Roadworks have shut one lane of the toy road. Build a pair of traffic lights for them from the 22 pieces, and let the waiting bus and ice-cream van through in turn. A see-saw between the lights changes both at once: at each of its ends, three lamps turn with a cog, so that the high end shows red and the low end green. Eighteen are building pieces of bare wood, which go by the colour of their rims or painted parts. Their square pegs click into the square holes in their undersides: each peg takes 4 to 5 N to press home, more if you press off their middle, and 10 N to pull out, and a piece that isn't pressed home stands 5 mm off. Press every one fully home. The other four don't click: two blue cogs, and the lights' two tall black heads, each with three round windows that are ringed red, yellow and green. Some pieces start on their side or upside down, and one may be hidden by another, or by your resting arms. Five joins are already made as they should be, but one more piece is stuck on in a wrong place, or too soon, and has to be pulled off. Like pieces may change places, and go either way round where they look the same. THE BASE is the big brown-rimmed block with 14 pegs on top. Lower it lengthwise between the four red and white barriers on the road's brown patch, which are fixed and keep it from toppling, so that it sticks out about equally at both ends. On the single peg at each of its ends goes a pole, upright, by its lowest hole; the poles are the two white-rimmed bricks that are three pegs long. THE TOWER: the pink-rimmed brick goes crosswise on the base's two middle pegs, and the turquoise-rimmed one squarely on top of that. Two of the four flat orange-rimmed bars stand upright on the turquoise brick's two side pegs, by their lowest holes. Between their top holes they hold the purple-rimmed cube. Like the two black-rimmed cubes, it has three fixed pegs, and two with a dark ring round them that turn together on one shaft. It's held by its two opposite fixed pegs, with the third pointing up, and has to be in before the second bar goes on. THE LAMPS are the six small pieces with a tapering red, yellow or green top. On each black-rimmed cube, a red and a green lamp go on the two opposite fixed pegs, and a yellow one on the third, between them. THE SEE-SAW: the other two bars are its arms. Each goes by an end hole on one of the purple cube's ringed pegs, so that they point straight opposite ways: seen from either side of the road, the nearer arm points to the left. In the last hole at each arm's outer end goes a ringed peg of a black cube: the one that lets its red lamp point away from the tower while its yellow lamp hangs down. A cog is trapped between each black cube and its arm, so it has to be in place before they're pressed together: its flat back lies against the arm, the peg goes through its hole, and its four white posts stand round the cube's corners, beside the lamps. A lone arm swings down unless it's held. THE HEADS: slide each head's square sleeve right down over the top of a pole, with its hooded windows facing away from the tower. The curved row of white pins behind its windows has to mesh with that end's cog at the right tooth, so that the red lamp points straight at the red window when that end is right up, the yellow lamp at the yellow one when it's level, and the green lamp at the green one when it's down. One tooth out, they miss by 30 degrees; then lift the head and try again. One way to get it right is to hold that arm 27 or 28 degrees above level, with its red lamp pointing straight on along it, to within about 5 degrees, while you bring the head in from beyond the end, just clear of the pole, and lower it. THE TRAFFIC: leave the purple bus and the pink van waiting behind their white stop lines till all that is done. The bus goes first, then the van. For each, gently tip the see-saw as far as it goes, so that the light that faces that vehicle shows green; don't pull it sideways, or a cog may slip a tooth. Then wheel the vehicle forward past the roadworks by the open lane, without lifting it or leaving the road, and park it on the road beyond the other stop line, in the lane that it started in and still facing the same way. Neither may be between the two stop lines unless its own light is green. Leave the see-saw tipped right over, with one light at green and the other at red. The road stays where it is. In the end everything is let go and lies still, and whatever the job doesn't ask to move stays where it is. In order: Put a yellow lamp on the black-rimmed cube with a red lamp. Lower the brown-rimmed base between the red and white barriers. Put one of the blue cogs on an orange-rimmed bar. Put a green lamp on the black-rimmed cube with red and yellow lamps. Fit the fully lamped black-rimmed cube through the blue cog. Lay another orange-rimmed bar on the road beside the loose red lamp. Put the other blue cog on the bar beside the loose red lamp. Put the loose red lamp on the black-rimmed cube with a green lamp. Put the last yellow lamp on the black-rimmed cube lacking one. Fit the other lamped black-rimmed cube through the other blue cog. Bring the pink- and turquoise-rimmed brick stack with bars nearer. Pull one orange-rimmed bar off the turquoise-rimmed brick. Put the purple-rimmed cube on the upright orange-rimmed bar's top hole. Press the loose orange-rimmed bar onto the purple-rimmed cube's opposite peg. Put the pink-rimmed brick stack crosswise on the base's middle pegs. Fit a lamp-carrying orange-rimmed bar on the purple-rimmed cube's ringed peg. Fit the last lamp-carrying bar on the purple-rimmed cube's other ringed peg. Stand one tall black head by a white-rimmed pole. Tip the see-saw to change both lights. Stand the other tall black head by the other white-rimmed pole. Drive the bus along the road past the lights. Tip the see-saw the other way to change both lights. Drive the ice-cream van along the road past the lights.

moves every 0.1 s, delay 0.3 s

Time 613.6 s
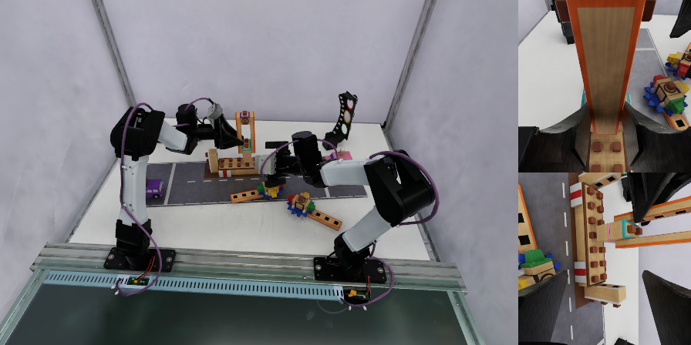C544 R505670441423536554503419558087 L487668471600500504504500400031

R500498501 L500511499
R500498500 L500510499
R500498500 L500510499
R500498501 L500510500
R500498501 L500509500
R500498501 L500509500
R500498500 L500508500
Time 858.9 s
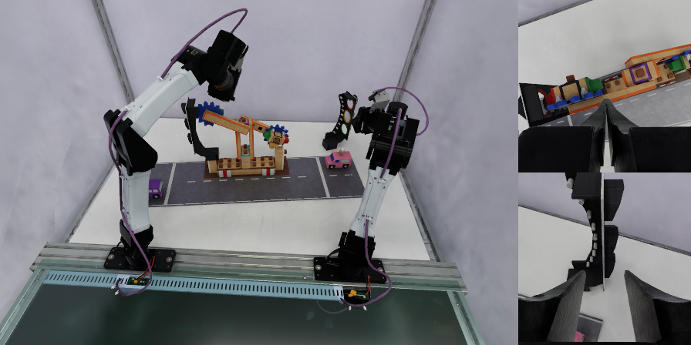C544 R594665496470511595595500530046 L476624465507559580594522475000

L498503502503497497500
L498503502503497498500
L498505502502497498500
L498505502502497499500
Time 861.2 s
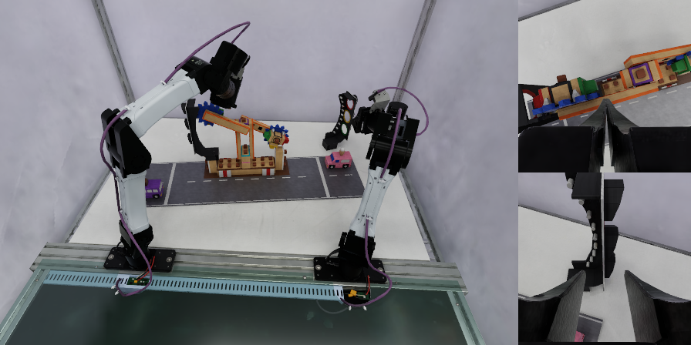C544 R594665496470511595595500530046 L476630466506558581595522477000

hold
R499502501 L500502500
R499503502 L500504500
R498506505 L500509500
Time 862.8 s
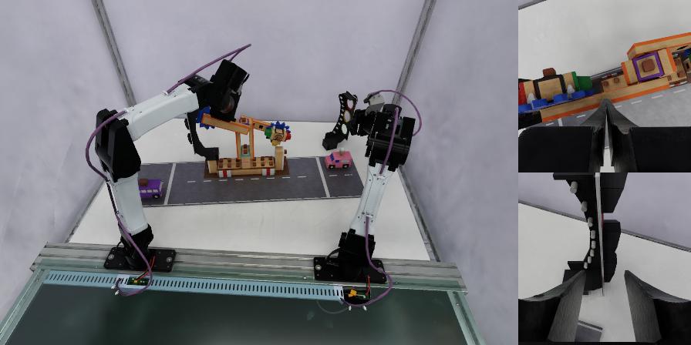C544 R592672501469513594595501531046 L474641465504558581595522479000

R495504508 L493514504
R496502507 L493515504
R496501505 L494516504
R496499504 L496516504
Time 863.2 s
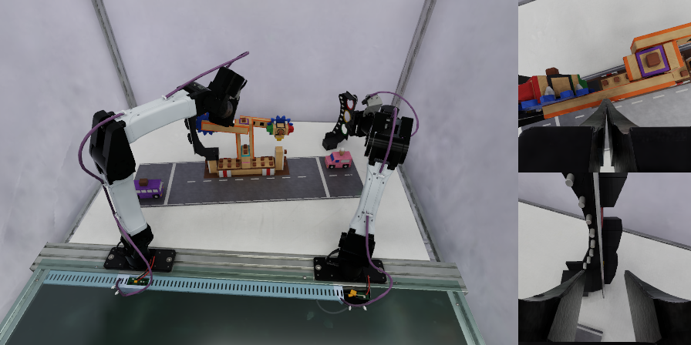C544 R592674502469513594595501531046 L473645464505557582595521479000

R496498503 L497515504
R496498503 L498513504
R496499503 L498512504
R496499503 L499510504
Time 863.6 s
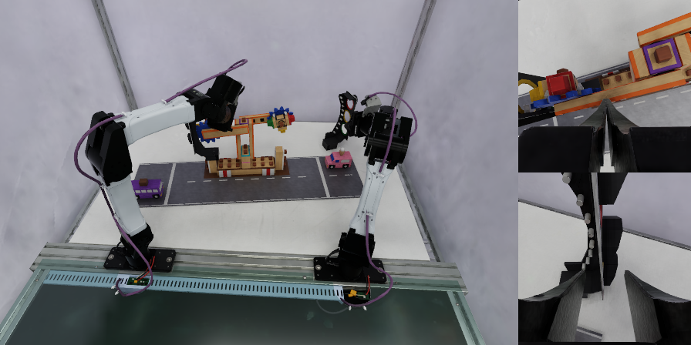C544 R592675503469513594595501531046 L471649464504557582596521480000

R497499503 L499509504
R497499503 L499509503
R497499503 L499510503
R496499502 L499510503
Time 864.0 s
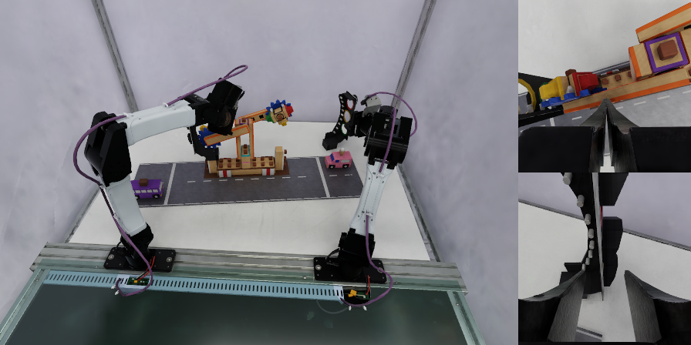C544 R591675503469513594595501531046 L471652464504557582596521480000

R496499502 L499510503
R497499502 L500508503
R497500501 L499507502
R498499501 L499506502
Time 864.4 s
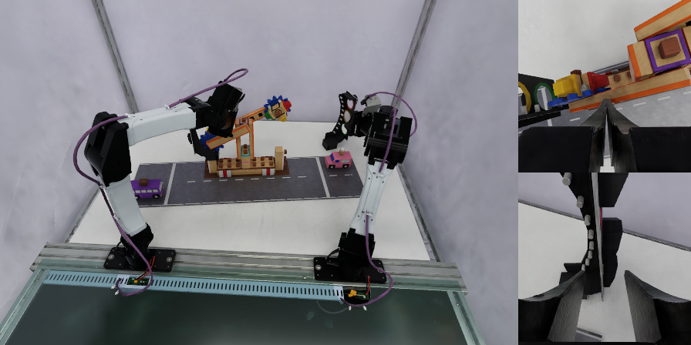C544 R591675504469513594595501531046 L471655465504557582596521481000

R498500501 L499506502
R498500501 L499506502
R498500501 L499506502498502502500
R498500501 L499506502498502502500
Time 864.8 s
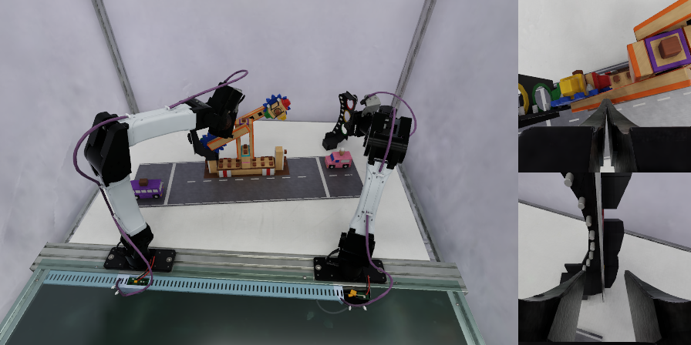C544 R591675504469513594595501531046 L471655465505557582596520481000

R498500501 L499506502
R498500501 L499506502
L499506502
L499506502
L499506502
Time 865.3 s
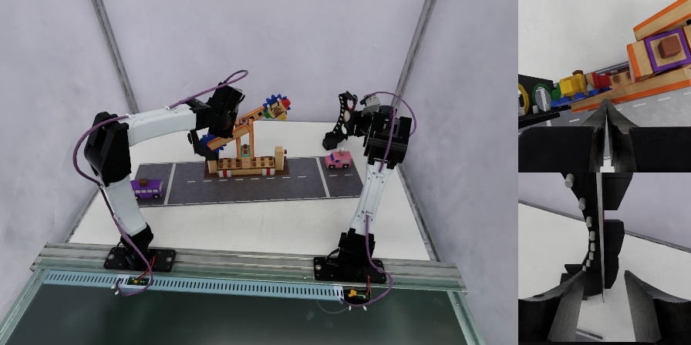C544 R591675504469513594595500531046 L471655465505557582596521480000

L499506502
L500506501
L501505500
L501505500
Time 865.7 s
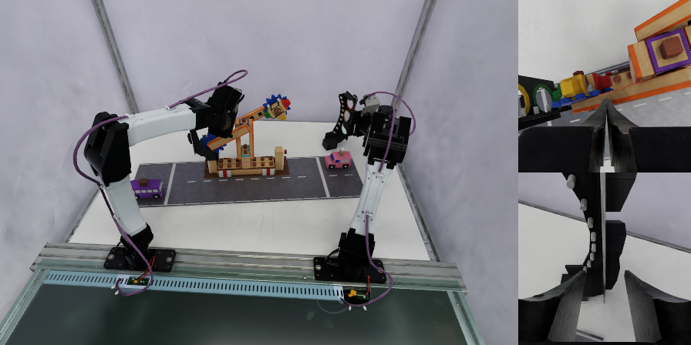C544 R591675504470513594595500531046 L471655465505557582596521480000

L501505500
L501505500
L501505499
L501505500
L501505500
L501505500
L501505500
L501505500
L501505500
L501505500
L501505500
R500500500500500500460 L500502500
R500500500500500500460 L500500500500500500500
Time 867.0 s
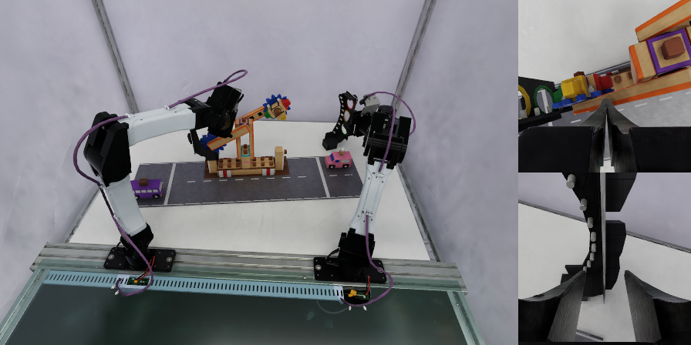C544 R591675504470513594595500531046 L471656465505557582595521479000

R500500500500500500466
hold
hold
hold
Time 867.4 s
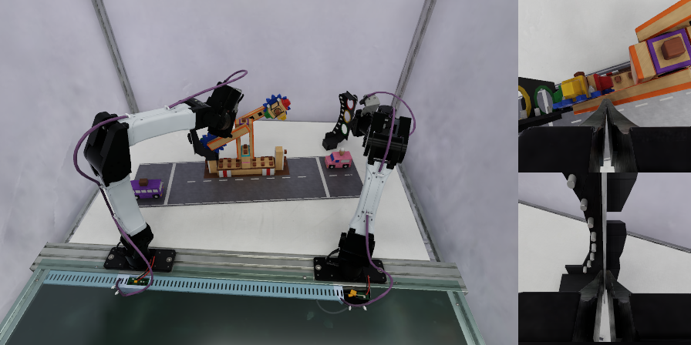C544 R591675504470513594595500531003 L471656465505557582595521479000

R500496501 L501498500
R501492501 L502495499
R500481502501500501498 L503488497501501501500
R498471502 L504482496
R490459499501502501498 L505478492501500499540
R481448496502503501498 L504473489502498496540
R479446494503503500498 L505474488503498495540
R474440490505503500498 L510479483503498489540
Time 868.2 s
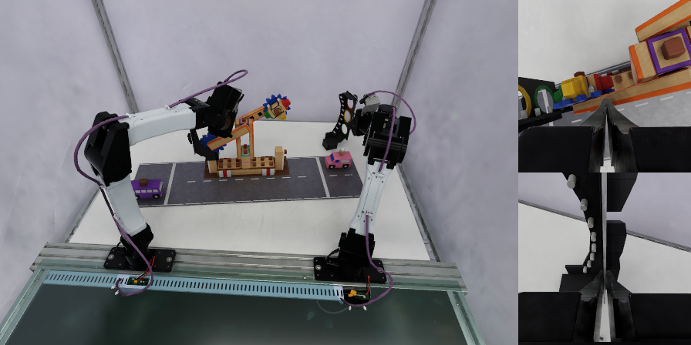C544 R591675504470514594595501530003 L471655465505558582595522479003

R473444486504504501498 L510478481504497485540
R473452484502506502498 L507477481505495483533
R469459478501507503498 L505479480506493480511
R468463475500507504498 L507481480506492478506
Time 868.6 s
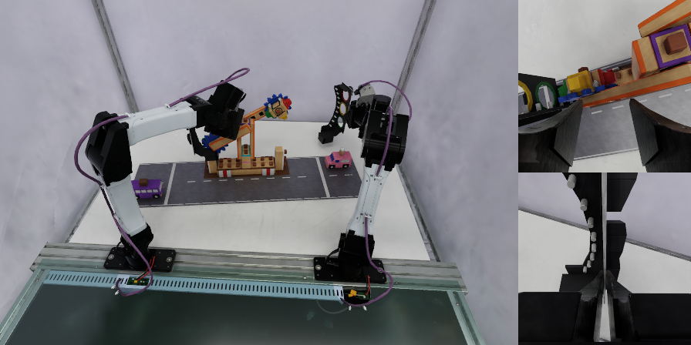C544 R584664504471514595596500529003 L472654463504558581596521480066

R471467473499508504498 L508483482506491478500
R473468470500508504498 L509483484506491477500
R474469467501509504498 L508482485507490476500
R476474466501509504498 L506482487507490477500
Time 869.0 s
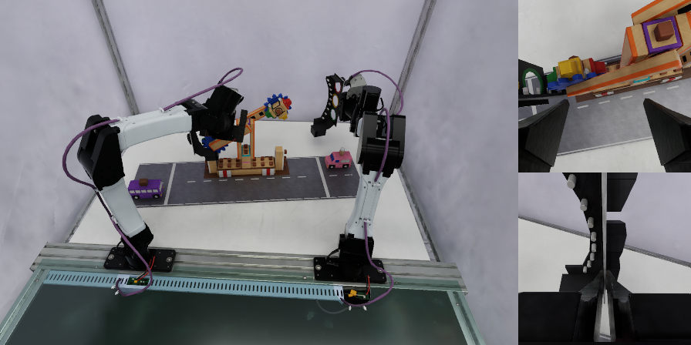C544 R574654501475514596597499525003 L473654458508557582598508485087

R476477463501510504498 L507480487508490476500
R477480461502510505498 L509479489508489474500
R483484464501510505498 L508480490507490476500
R485487463502510505498 L509480491507490474500
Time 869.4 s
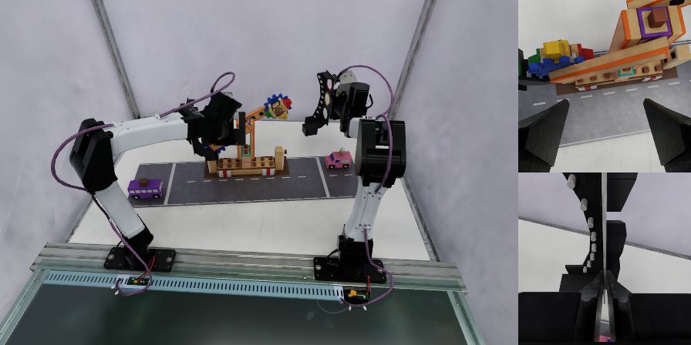C544 R564648493480514597598499520003 L475655454512555583599492491087

R488489463503510505498 L510480491506489472500
R490495461503510505498 L513480491506488469500
R491495463503510505498 L516478492506488467500
R493494468504509505498 L518476494505488466500
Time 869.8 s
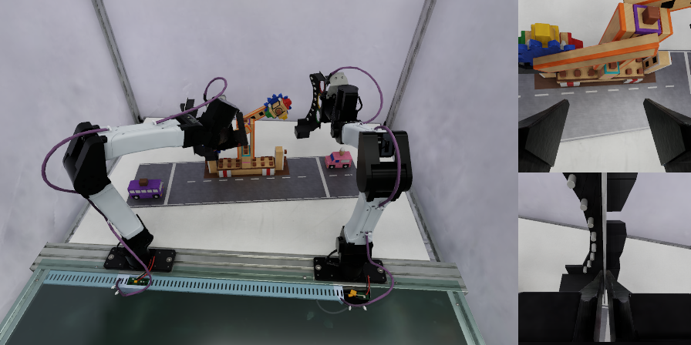C544 R555646483486515598599500515003 L478656450516551585597474497087

R495495473504509505498 L518475496505488465500
R493497479503507505498 L519474498505489465500
R491497484504506505498 L520473498504489465500
R491495490504505505498 L521472499504490465500
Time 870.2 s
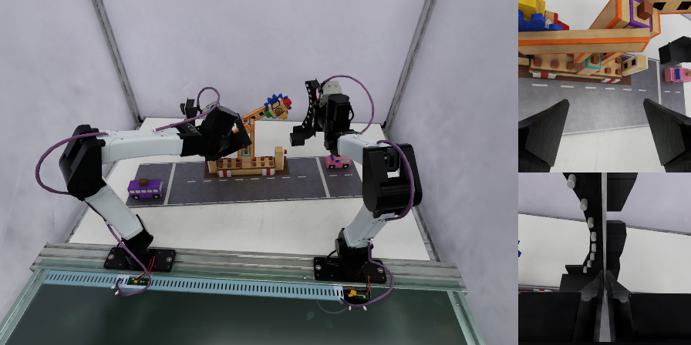C544 R550647473491515598600500509003 L483656448521547586587452505087

R493494492504504505498 L522471501503490465500
R498489495505504505498 L522475502502490466500
R502488496506504505498 L521479502501491469500
R503488497506503505498 L517483501501493475500
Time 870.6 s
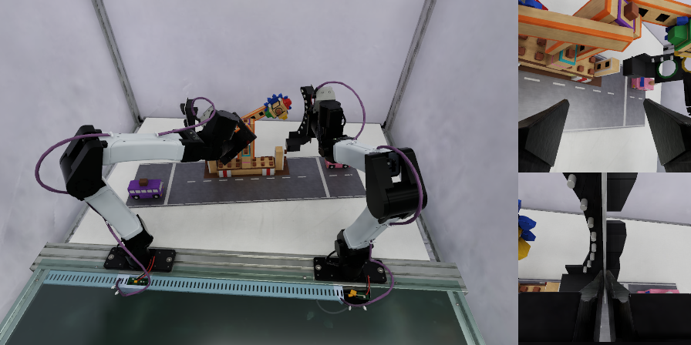C544 R546650469494517598600500506003 L489654447526540588570429511087

R503488497506502505498 L514484501501494478500
R502488497506502505498 L511484501501494481500
R501488497506501505498 L510484500501495482500
R501488497506501505498 L510486499501495484500
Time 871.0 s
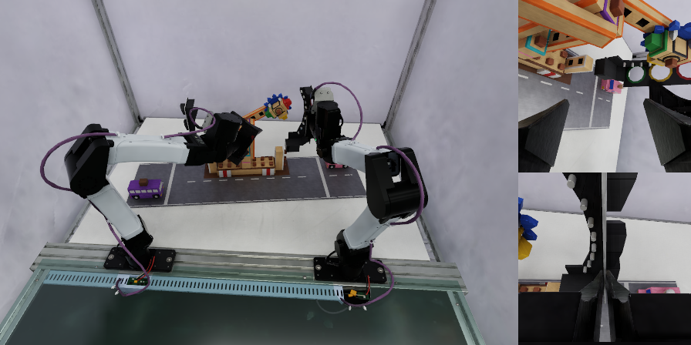C544 R545650469496517598600500504003 L495651448530534589550415516087

R501488497506501505498 L507487499501496487500
R501488497506501505498 L507488499501496488500
R501487497506501505498 L506488499501496488500
R501487497506501505498 L505488498501497490500
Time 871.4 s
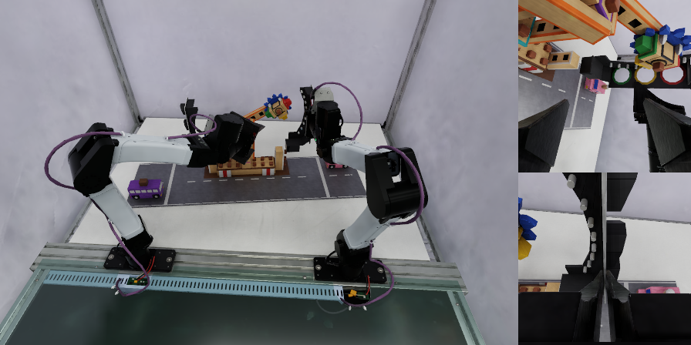C544 R546650469496517598600500504003 L498650449531531590538409518087

R501487497506501505498 L503489497502498492500
R501487497506501505498 L501490497502498495500
R501487497506501505498 L500491497502498496500
R501488497505501504498 L500491497502498497500
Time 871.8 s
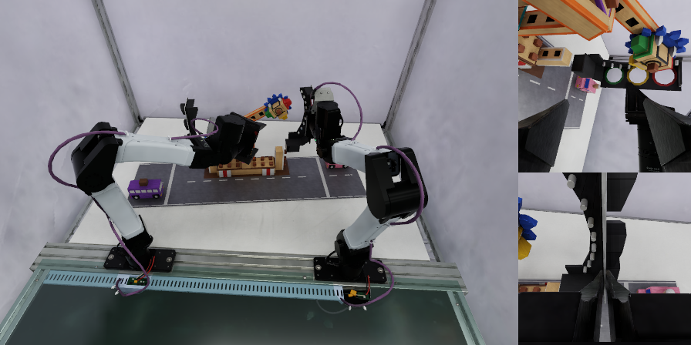C544 R546650469496517598600499504003 L500649449532530590530407520087

R501488497505501504498 L500491497502498497500
R501491499503501502498 L500491497501498497500
R501496499 L500492497501498497500
R500499500 L500492497501498497500
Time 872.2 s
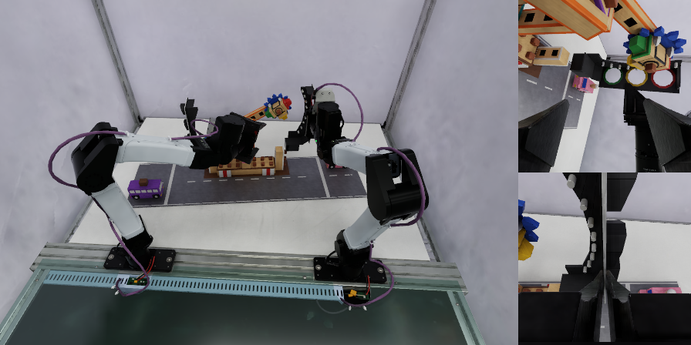C544 R546649468496514599600502504003 L500649449533529590528406520087

L500492497501498498500
L500492497
L500492497
L500492497
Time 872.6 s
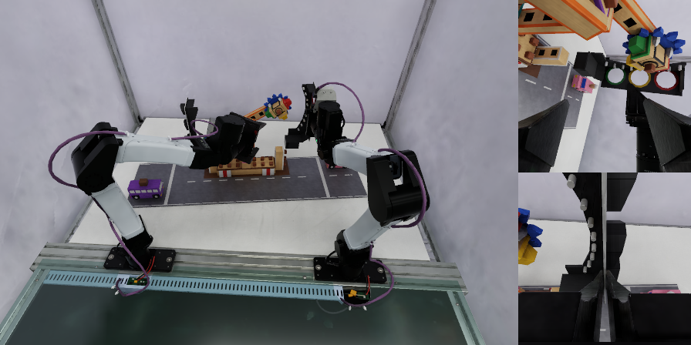C544 R546647468497512599600503503003 L500649449533528590527406520087

L500492497
L500492497
L499493499
L499493500
L499493500
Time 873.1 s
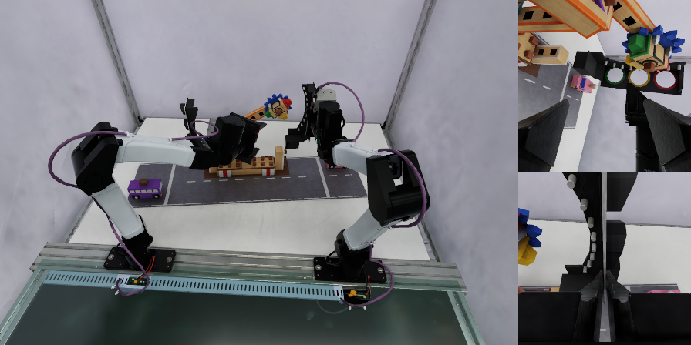C544 R546647468497512599600503503003 L500649449532528590527406520087

L499493500
L499494500
L499494500
L499493500
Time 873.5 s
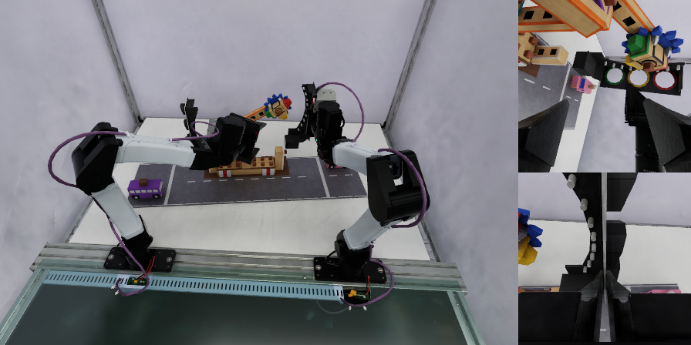C544 R546647468497512599600503503003 L500648448532528591526406520087

L499493500
L499494500
L499494500
R499500500 L499493500
R498501500 L499494500
R494502499500500501498 L499493500
R492504499 L499494500
R490505499 L499493500
R490507499 L499494500
R490508500500501502498 L499494500
R490509501 L499494500
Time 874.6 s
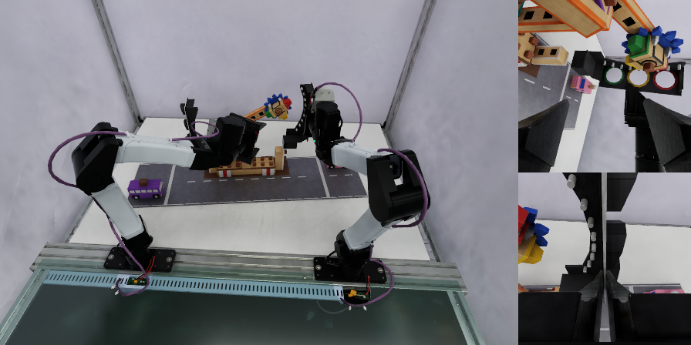C544 R544647468496512599600504504003 L500648448531528591526406520087

R491511502 L499493500
R491513502 L499493500
R494513502 L499494500
R494512502 L500493500
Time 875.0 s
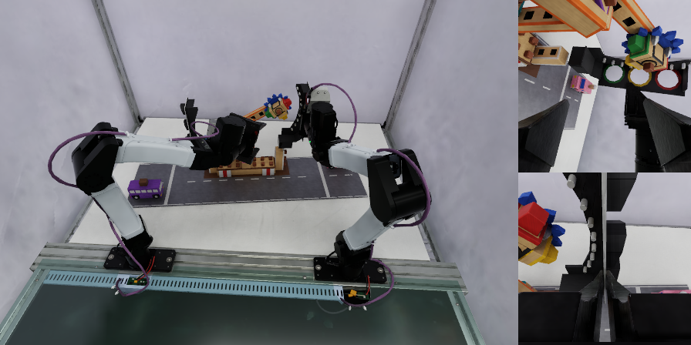C544 R540646467495511599600505504003 L500648448531528591526406520087

R494511502 L500493500
R494511502 L499493500
R495511502 L500493500
R496510502 L499493500
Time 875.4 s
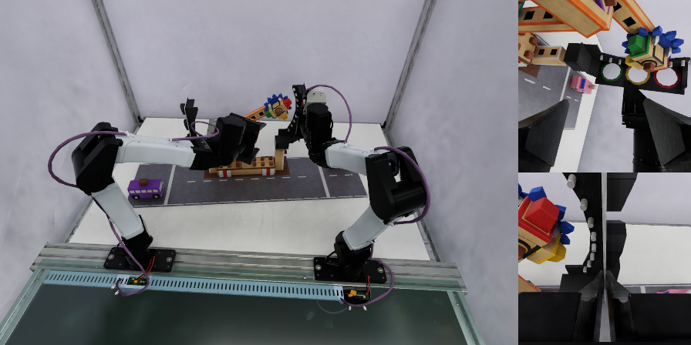C544 R537647467495511599600506504003 L500648448531528591526406520087

R499509502 L500493500
R499508503 L500493500
R500508503 L500493500
R500509503 L499493500
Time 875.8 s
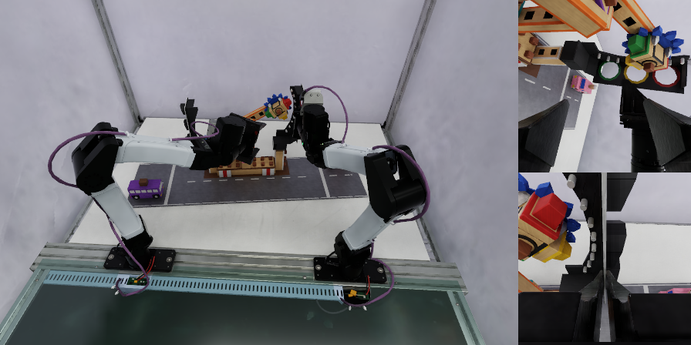C544 R535648467496511599600506504003 L500648448531528591526406520087

R500508503 L499493500
R500508502 L500493500
R500508502 L500493500
R500508502 L500493500
R500508502 L500493500
R500508502 L500493500
R500508502 L500493500
R500507501 L500493500
R500505500 L500493500
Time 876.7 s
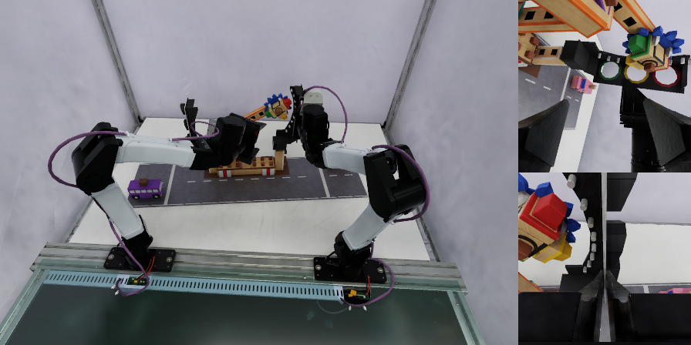C544 R535648467496511599600506503003 L500649448531528591526406520087

R500503500 L500493500
R500503500 L500494500
R500503500 L499495500
R500503500 L500498500
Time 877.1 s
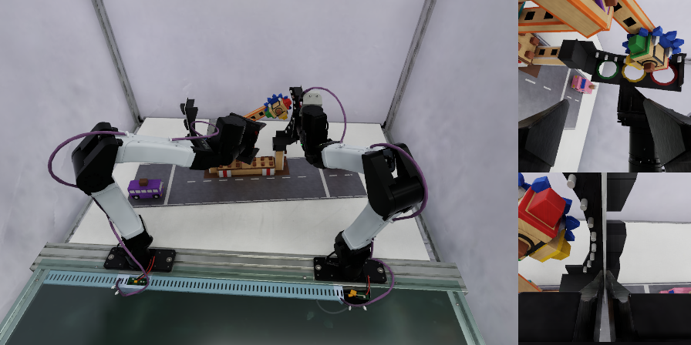C544 R535649467496511599600505503003 L500648448531528591526406520087

R500503500
R500503500
R500503500
R500503499
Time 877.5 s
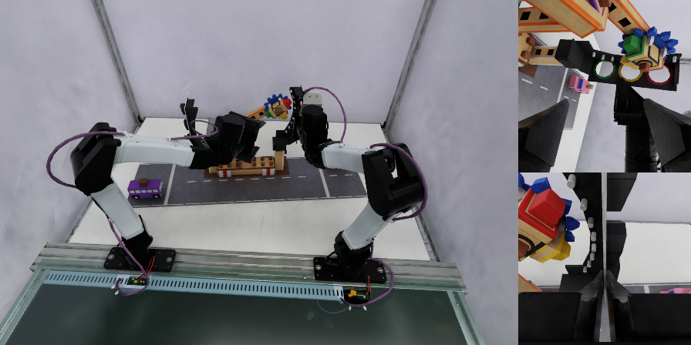C544 R535649467496511599600505503003 L500647448532527591525405520087

R500502499
R500502499
R500502500
R500502500
R500502500
R500502500500499500498
R500503500500498500498
R500503500
R500504500
R500504500
R500505500
R500506501
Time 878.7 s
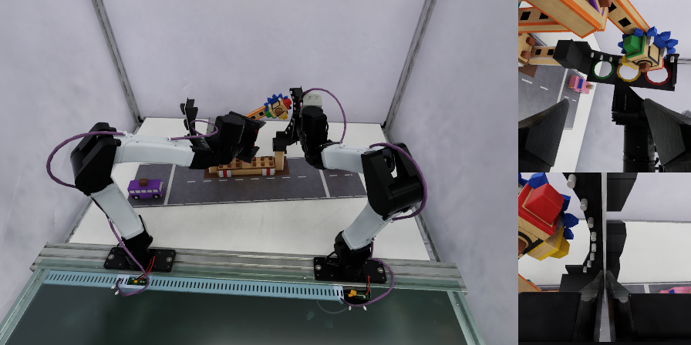C544 R535650467497511599600505503003 L500647448532527591525405520087

R500505501
R500503501
hold
hold
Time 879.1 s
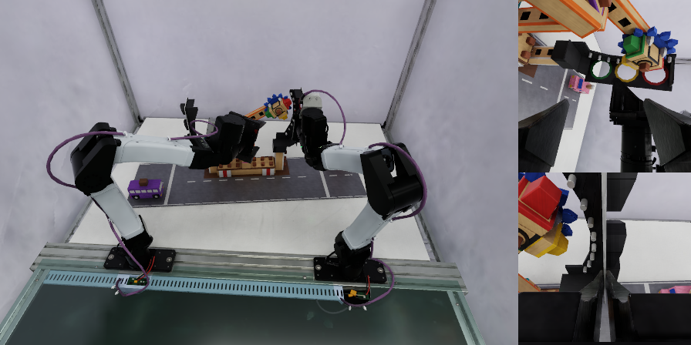C544 R535652467497512599600505503003 L500647448532527591525405520087

hold
hold
hold
hold
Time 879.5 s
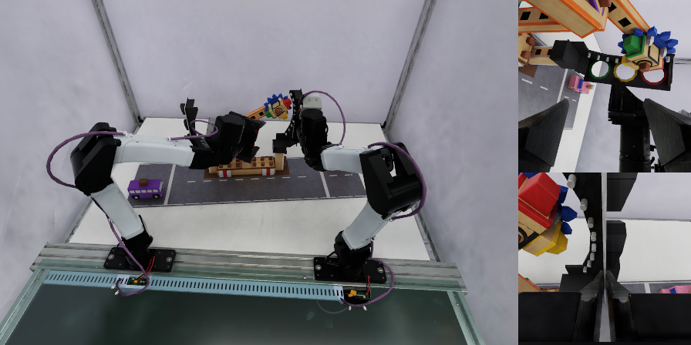C544 R535652467496512599600505503003 L500647448532527591525405520087

hold
hold
hold
hold
